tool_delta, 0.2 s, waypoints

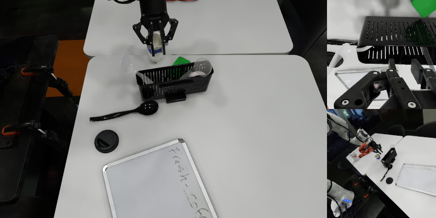R -23 507 469, 8 87 -48, 98 2 20, 30. Camera 682, -1 89 46, 100 1 0

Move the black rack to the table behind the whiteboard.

R499510511499499502499
